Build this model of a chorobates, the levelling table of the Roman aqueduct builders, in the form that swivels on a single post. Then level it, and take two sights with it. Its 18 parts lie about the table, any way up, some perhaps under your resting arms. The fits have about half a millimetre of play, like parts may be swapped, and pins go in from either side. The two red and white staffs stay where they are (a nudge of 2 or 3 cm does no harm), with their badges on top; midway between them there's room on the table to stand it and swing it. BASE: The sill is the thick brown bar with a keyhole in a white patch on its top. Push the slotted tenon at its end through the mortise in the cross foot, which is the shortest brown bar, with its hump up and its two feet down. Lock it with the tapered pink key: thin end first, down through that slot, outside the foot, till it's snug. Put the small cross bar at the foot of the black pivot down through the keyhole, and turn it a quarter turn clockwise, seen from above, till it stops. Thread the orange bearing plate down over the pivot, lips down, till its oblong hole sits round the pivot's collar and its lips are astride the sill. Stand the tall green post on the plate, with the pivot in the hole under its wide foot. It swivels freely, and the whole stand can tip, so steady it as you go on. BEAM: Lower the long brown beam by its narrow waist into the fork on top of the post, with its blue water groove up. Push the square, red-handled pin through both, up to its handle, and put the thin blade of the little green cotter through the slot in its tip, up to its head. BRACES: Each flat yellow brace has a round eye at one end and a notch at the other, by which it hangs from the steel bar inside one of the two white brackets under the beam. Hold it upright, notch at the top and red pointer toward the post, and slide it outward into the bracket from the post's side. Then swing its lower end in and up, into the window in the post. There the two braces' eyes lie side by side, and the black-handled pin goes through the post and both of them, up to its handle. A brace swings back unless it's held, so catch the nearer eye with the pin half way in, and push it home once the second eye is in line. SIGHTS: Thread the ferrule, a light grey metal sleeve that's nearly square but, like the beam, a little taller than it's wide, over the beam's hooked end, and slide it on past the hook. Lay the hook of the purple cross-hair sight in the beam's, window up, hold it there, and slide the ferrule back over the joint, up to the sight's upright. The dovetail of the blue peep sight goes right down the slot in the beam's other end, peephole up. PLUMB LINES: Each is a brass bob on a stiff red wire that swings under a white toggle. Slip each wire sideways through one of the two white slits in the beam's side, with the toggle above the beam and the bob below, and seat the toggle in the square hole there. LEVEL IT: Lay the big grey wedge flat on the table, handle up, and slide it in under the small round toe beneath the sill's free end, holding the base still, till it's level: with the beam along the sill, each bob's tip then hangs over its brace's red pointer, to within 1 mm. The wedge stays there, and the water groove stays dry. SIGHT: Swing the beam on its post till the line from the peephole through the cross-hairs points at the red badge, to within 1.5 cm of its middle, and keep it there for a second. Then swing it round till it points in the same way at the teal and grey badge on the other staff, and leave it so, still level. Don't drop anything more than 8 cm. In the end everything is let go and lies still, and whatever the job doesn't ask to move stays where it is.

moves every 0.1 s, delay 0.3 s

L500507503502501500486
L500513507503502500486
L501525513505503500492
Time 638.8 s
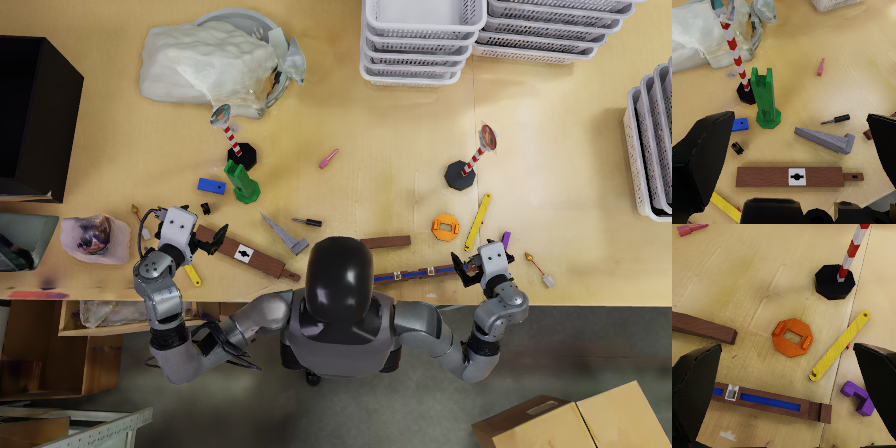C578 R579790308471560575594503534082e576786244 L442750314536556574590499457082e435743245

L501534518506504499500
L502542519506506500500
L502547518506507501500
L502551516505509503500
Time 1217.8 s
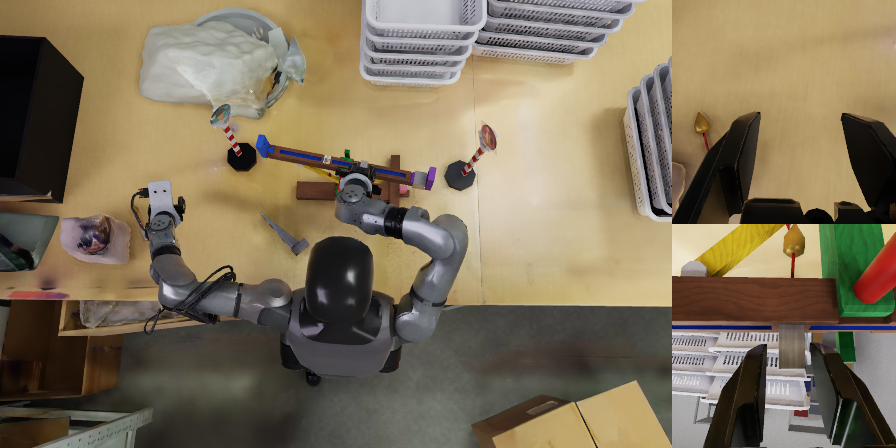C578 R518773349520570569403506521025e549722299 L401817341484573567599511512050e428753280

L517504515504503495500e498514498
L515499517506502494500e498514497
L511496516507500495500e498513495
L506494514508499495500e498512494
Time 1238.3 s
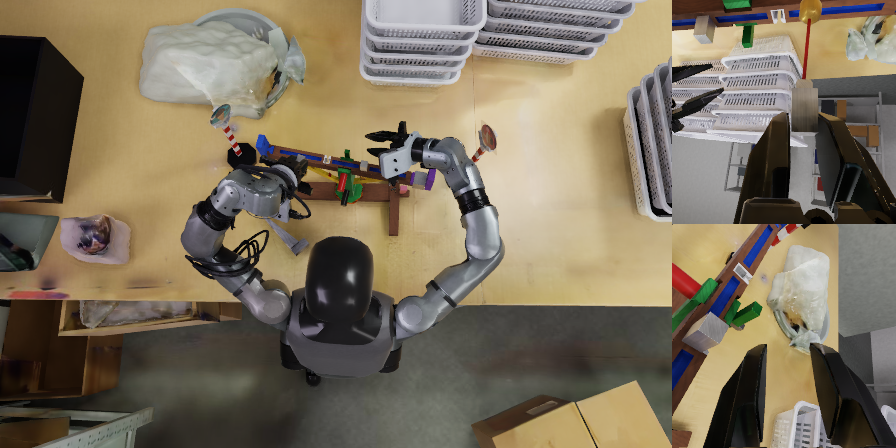C578 R519762358418548530485431570025e573743300 L487745342528571564406507533015e442739301

L501496499e499492493
L500498500
hold
L499497500
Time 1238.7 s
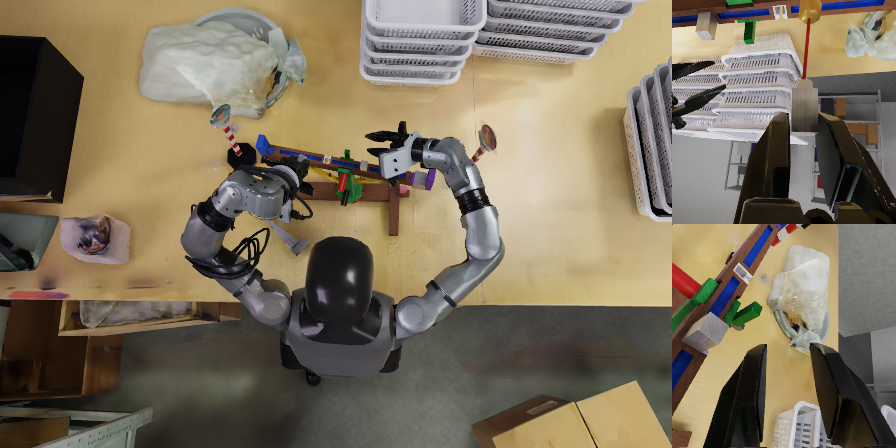C578 R519762358418548530485431570025e573743300 L488744341528571565406506533015e443737300

L499496499
L499496499
L500496499
L500496500
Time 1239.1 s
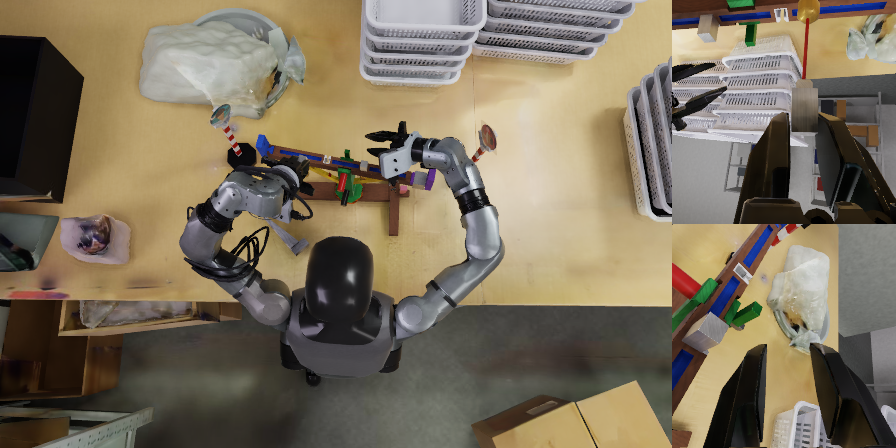C578 R519762358418548530485431570025e573743300 L488745341528572564406507533015e443736299

L499496500
L499496499
L499496499
L500496499
L501495503502499501490
L501495506503498501490
L501493512503495501490
L502492516504493500490
L504491522504491500490e512488502
L503491526504489499490e514486502
L504493533503486500490
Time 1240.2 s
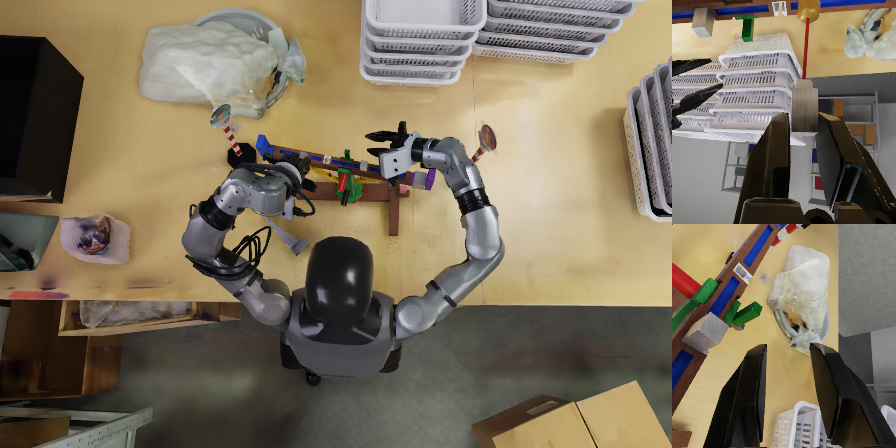C578 R519762358418548530485431570025e573743300 L489744344526572565405506531015e444735300

L505495537502485500490
L506496535503486500490
L504500532503488499490
L503507524503492499490
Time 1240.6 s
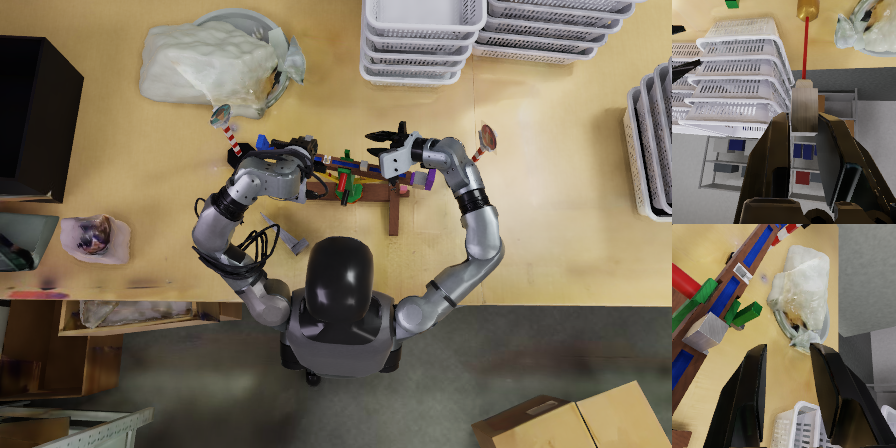C578 R519762358418548530485431570025e573743300 L492743353518570569402505520015e450732303

L503511518503495500490e505500502
L504519509503499500490e494503500
L506525502503503501490
L509530497503506500490
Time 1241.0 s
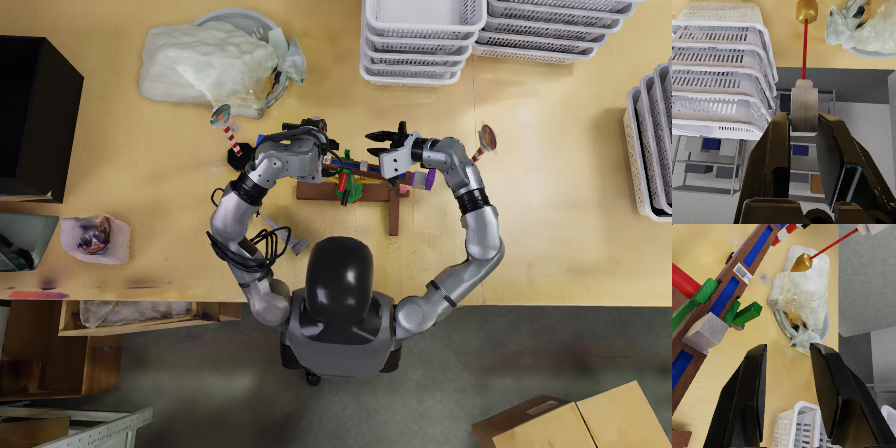C578 R519762358418548530485431570025e573743300 L494747363510571570400506508015e457733307

L509528496504506500490
L510520494504507500490
L509513493505507500490
L508506493504506500490
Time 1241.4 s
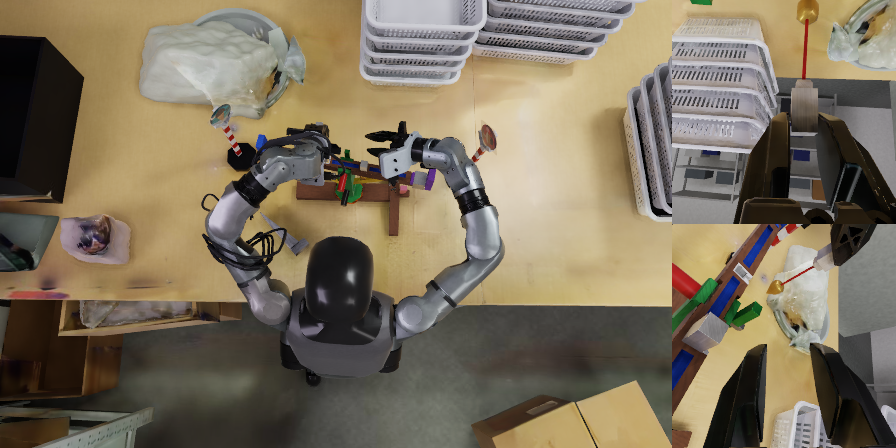C578 R519762358418548530485431570025e573743300 L495759364511572569401506510015e454736308

L506502493504505500490
L506498494504504499490
L504497495504503499490
L504494498504502499490
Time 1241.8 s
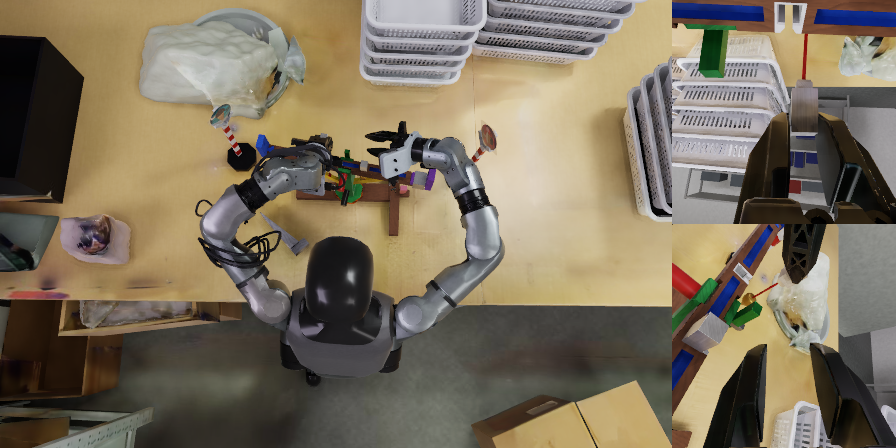C578 R519762358418548530485431570025e573743300 L498767362515571568402505517015e451740308

L503491500504502499490
L502490501504501500490
L502491500503501500490
L501491501503500500490
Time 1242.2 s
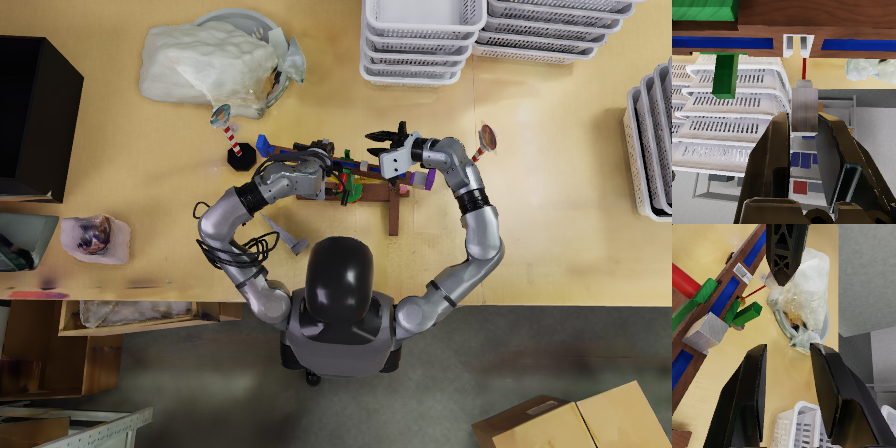C578 R519762358418548530485431570025e573743300 L499769360517571568402505520015e449740308

L501491501503501500490
L502490501503501499490
L502490500503501499490
L501490501504500499490
L501490500504500499490
L502490500503500499490
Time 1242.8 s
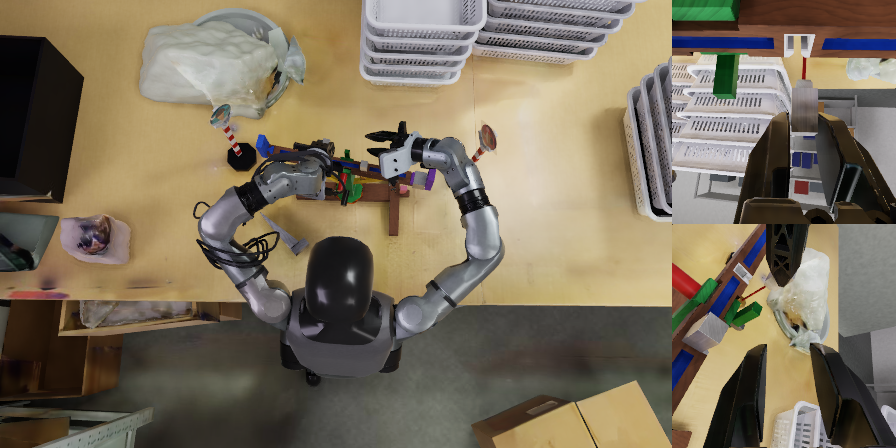C578 R519762358418548530485431570025e573743300 L499769360518571568402505520015e450740308

L502491501503501500490
L502491501503501500490
L501491501503501500490
L501491500503500499490
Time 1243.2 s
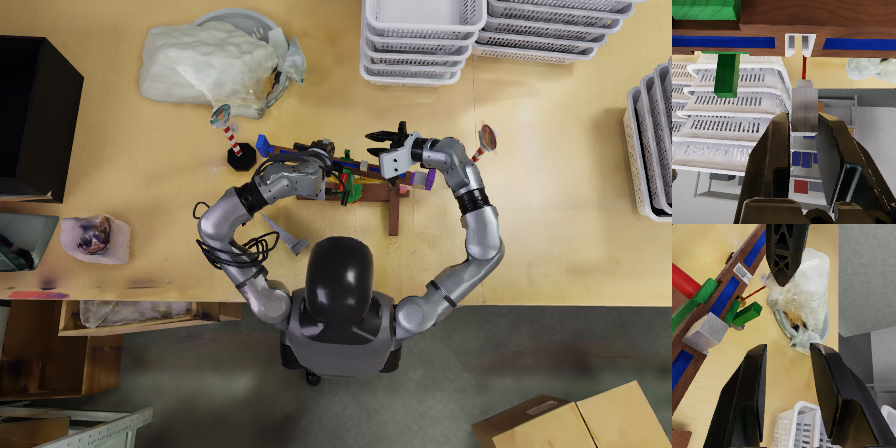C578 R519762358418548530485431570025e573743300 L499769360518571568402506520015e449740308

L501490501503500499490
L502490501504500499490
L502490500504501500490
L502491500503501500490
